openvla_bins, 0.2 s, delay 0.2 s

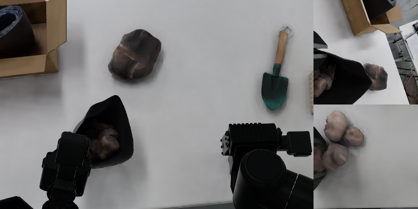R 178 128 1027, 0 31 95, 4 95 -31, 42. L -168 75 900, -4 -52 85, 96 22 17, 9. Camera 1031, 0 -31 -95

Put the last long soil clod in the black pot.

128 128 128 127 129 128 0 128 128 128 128 128 128 0
